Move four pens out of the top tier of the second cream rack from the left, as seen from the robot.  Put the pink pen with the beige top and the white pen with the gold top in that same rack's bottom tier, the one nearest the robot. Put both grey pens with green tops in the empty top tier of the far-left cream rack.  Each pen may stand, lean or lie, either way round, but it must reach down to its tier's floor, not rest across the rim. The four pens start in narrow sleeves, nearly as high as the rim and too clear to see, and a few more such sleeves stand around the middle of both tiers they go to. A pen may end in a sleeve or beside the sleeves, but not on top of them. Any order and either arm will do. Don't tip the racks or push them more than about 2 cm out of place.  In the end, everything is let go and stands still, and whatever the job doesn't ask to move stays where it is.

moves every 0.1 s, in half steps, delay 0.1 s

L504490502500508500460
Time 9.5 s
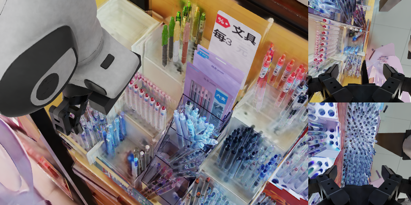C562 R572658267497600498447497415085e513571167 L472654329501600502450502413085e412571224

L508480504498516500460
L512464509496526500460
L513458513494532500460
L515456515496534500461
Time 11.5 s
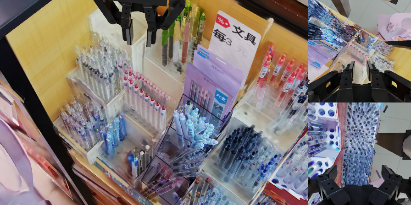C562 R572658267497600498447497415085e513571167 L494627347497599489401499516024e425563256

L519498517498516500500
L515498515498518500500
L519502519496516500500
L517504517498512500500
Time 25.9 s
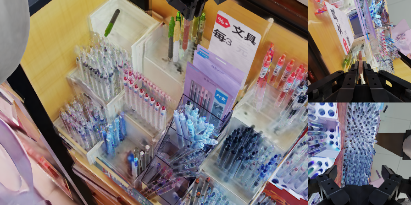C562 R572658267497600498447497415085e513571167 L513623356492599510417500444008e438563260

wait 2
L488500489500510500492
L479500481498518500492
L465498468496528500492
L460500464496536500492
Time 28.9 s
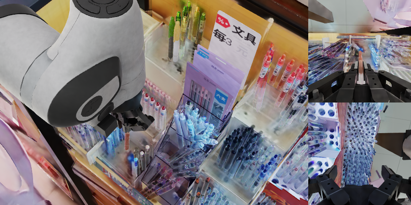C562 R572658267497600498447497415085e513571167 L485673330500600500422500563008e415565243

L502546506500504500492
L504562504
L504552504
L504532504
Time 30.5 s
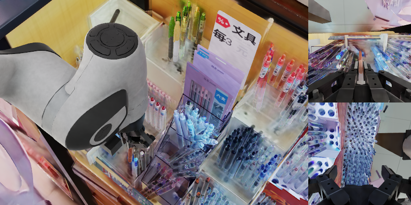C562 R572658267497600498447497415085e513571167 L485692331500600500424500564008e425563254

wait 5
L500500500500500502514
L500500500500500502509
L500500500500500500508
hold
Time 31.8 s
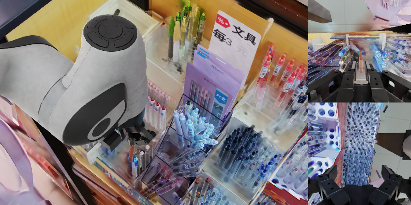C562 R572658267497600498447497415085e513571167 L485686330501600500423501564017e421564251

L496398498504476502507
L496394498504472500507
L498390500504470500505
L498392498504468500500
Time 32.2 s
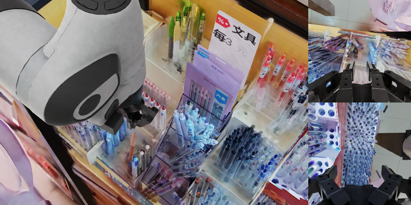C562 R572658267497600498447497415085e513571167 L485665330501600503413499549024e413566240

L502394502504468500500
L510394508504468498500
L523404523504466498500
L534412536504464500500
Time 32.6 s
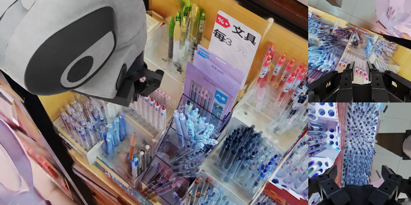C562 R572658267497600498447497415085e513571167 L487643332501600507403499526024e412568235

L546440544504470502500
L548458544504476500500
L542468544504476500500
L540476548502480500500
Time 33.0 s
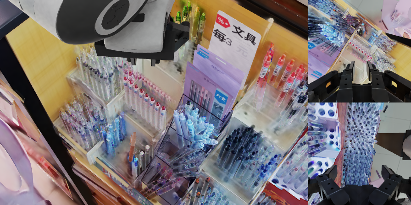C562 R572658267497600498447497415085e513571167 L495631341500599511400499505024e420565241

L540484546502486500500
L534494542502488500500
L525492531502490500500
L515492517500494500500
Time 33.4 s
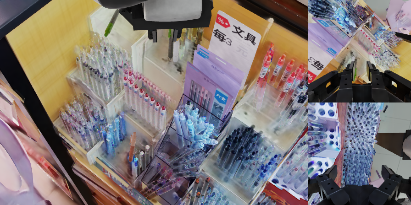C562 R572658267497600498447497415085e513571167 L503628349499599512400500494024e427563249

L513498517500496502500
L511500515500496500500
L513500517
L509500514502496500500
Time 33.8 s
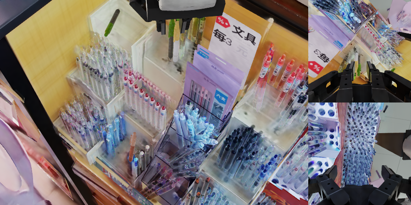C562 R572658267497600498447497415085e513571167 L506628353499599512400500491024e430563252

L509500512
L509500512
L509500512500498500500
L507500512
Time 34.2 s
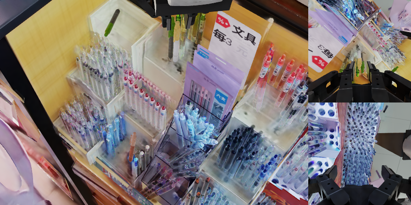C562 R572658267497600498447497415085e513571167 L508628355499599513401500489024e432563255

L504500506
hold
hold
hold
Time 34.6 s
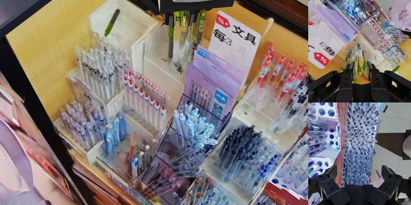C562 R572658267497600498447497415085e513571167 L509628356499599512401500489024e433563256

L498510502
L498518504
L498522504
L500514504
L500510502
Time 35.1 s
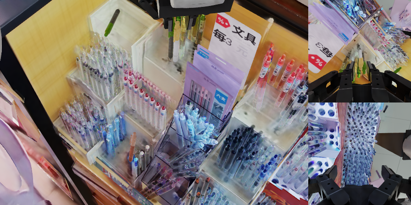C562 R572658267497600498447497415085e513571167 L509631357498599512401500489024e433563256

L500512502
L500518502
L500518502
L498510502
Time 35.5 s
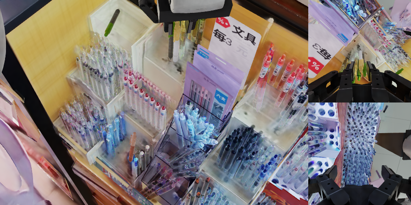C562 R572658267497600498447497415085e513571167 L509634357498599512401500489024e433563256

L498502502500498500476
L498498502500498500476
L500500500500500500480
L500500500500500502489
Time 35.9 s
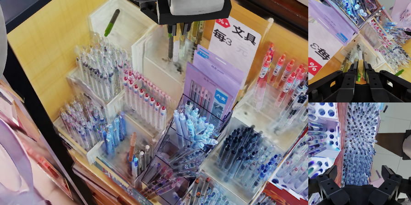C562 R572658267497600498447497415085e513571167 L509635357499599513401500488010e433563256

L500500500500500502492
L500500500500500500492
L500484498500500500492
L498466496
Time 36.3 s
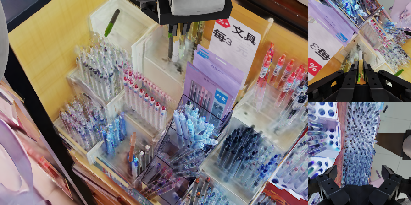C562 R572658267497600498447497415085e513571167 L509634357498599513401499488009e433563256

L498440494
L498428494
L500454496
L500488498
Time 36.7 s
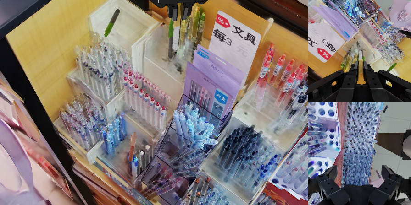C562 R572658267497600498447497415085e513571167 L508623357498599513401500488009e433563256

L502508498
L502504500
hold
hold
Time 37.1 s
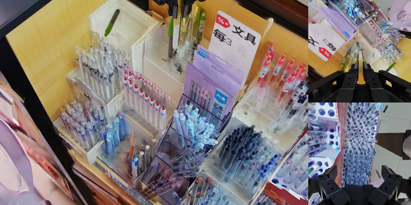C562 R572658267497600498447497415085e513571167 L508623357498599513401499488009e433563256

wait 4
L485500487498510500492
L471500475498518500492
L452498462496526500492
L444500455496532502492
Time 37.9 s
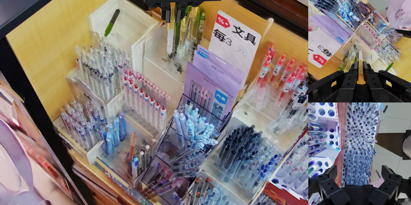C562 R572658267497600498447497415085e513571167 L504623353499599511400499498009e430563252

L463502470496520500492
L465508472498520500492
L459514468496528502492
L456514466496522502492
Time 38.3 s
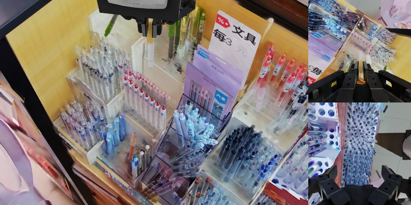C562 R572658267497600498447497415085e513571167 L496623346500600508401498517009e423564245

L455516468498520500492
L460526466498524500492
L452534464496524502492
L459544474498522500492
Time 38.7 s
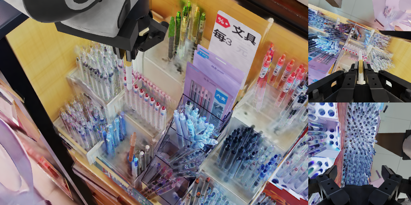C562 R572658267497600498447497415085e513571167 L486628338500600505406499533009e416566238

L473556481498520502492
L479570483498520502492
L484542491500512500492
L492538500502508498492
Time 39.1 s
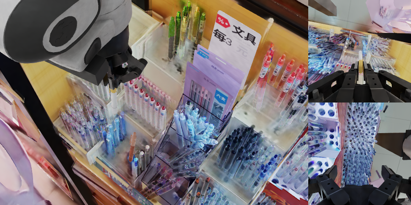C562 R572658267497600498447497415085e513571167 L481639333500600503412499547009e411568235

L498552504500512500492
L500580502498514502492
L500552506500508502492
L502542506502506500492
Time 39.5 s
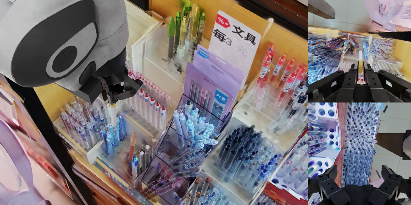C562 R572658267497600498447497415085e513571167 L480651333500600501416500554009e410568236

L502550504500510500492
L500578504498512502492
L502554508500506502492
L506544508502506500492
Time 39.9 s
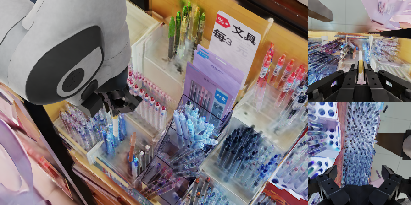C562 R572658267497600498447497415085e513571167 L480662333500600500419500559009e412567239

L502552506500508500492
L500578504498510500492
L502552508500506500492
L504540508
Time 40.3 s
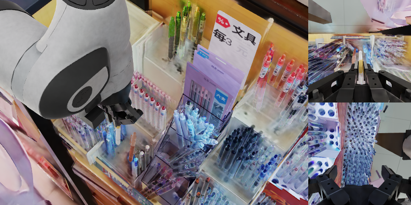C562 R572658267497600498447497415085e513571167 L480674333500600499423500563009e415565244

L502544506
L502558504500502502492
L504550504
L504530506
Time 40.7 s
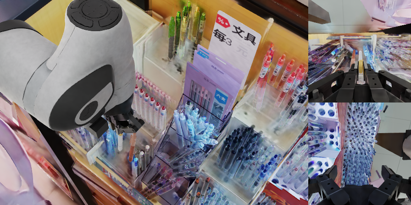C562 R572658267497600498447497415085e513571167 L481683334500600499423500564009e419564249

L500526504
L500518502
L500514504
L500512504
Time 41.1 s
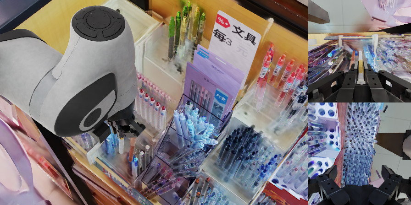C562 R572658267497600498447497415085e513571167 L481688334500600500424500564009e422563252

L500518504
L502518502
L502516504
L500516504
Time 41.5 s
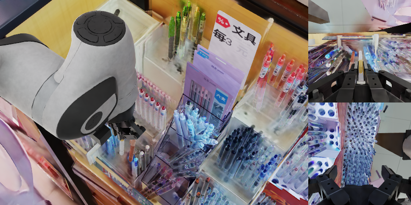C562 R572658267497600498447497415085e513571167 L481691334499600500424500565009e423563254

L500510504
L502504502
hold
hold
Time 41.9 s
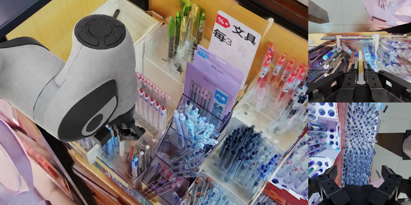C562 R572658267497600498447497415085e513571167 L481692334499600500424500565009e424563255

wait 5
L500500500500500500514
L500500500500500500509
L500500500500500500508
hold
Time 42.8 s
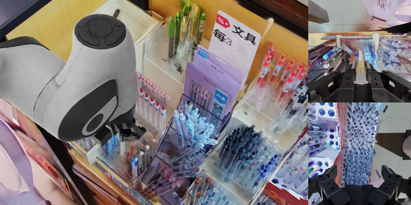C562 R572658267497600498447497415085e513571167 L481692334500600500424500565017e424563255

L498476500
L496452498
L496418496
L494408494
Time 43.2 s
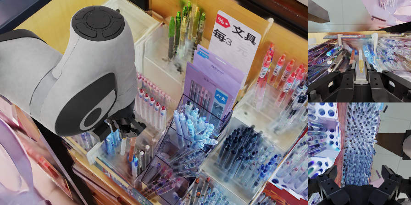C562 R572658267497600498447497415085e513571167 L481686334500600500424500565017e421564251

L496398496498502504507
L494394496498502504507
L496388498496502504500
L496390496
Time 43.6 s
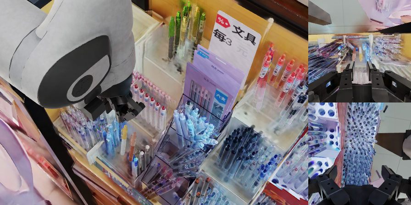C562 R572658267497600498447497415085e513571167 L480665334499600499424500565024e413566243

L506394502496504504500
L514394509496504504500
L529402523496502504500
L540410540496502504500
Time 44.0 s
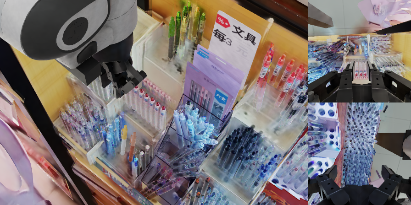C562 R572658267497600498447497415085e513571167 L482642336497600498425499566024e413566242

L548440546496504504500
L548458544496502504500
L544468542
L525478523
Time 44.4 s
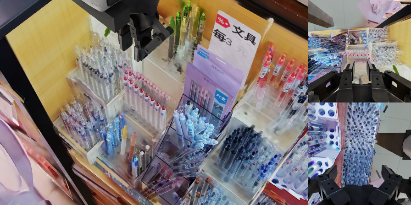C562 R572658267497600498447497415085e513571167 L491631345495600496426499567024e422563252

L525486525496502500500
L529494531
L536492542
L533494532
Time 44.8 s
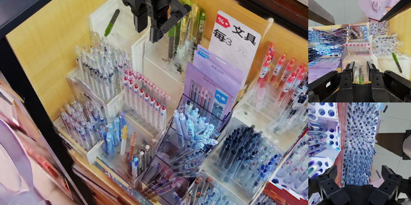C562 R572658267497600498447497415085e513571167 L498628352495600495426500568024e428563258

L515492513498502502500
L509494512
L511500515
L513502517
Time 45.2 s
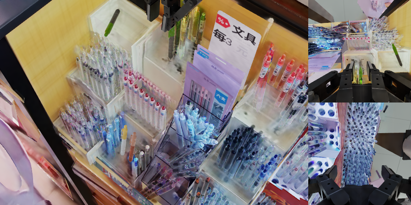C562 R572658267497600498447497415085e513571167 L501627356494600494427499568024e434563263

L511502513
L510498510
L510500510
L510502510
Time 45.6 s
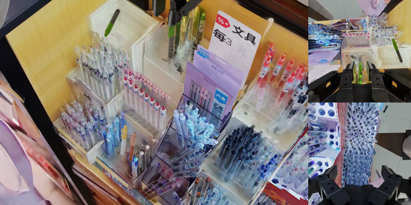C562 R572658267497600498447497415085e513571167 L504628359494600494427499568024e436564266

L508500508
L504498504
hold
hold
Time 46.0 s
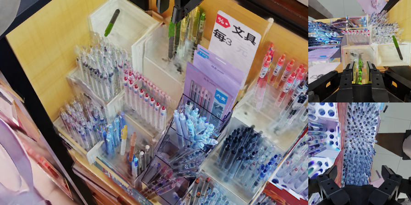C562 R572658267497600498447497415085e513571167 L505628360494600494427499568024e438564267

hold
L500510500
L500518502
L502524502
L502516502
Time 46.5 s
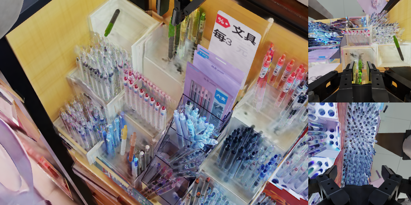C562 R572658267497600498447497415085e513571167 L505630360494600494427500568024e438564268

L502512500
L500512500
L500516500
L502516500
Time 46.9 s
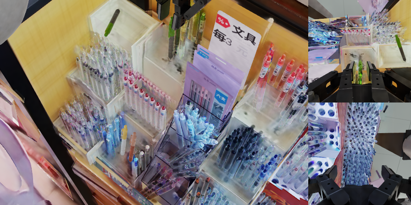C562 R572658267497600498447497415085e513571167 L505633360494600494427500568024e438564268

L502510502
L500504500500500500476
L500502500500500500476
L500500500500500500479
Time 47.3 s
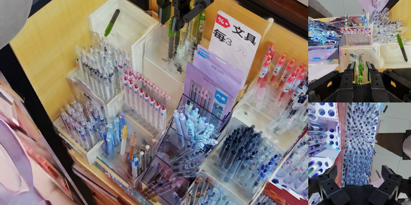C562 R572658267497600498447497415085e513571167 L506635361494600494427500568016e439564268

L500500500500500500488
L500500500500500500492
L500500500500500500492
L498484498500500500492
L498466494
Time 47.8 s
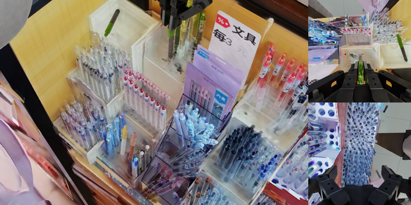C562 R572658267497600498447497415085e513571167 L506634361494600494427500568009e439564268

L498440494
L498428496
L498454498
L498488500
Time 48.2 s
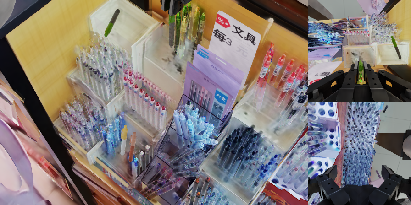C562 R572658267497600498447497415085e513571167 L505623360494600494427500568009e438564267

L500510500
L502506502
hold
hold
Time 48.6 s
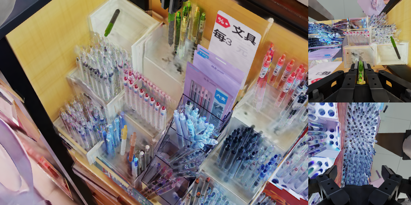C562 R572658267497600498447497415085e513571167 L505623360494600494427500568009e438564267

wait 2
L486498495506498494492
L472496493515496489492
L453494486523496481492
L445496483529496479492
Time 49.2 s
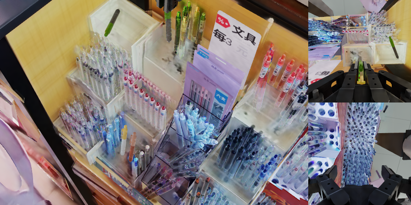C562 R572658267497600498447497415085e513571167 L502622359500600500426500567009e432563262

L451506488531494477492
L456512492531494477492
L466520498529494477492
L470524501529494477492
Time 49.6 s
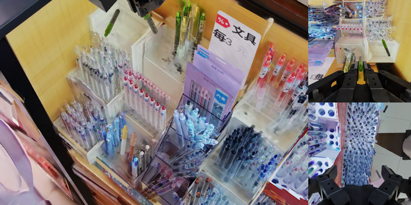C562 R572658267497600498447497415085e513571167 L492622357516596522423498564009e415565244

L474528501531494477492
L476528501531494475492
L474528503531494475492
L474528503529496477492
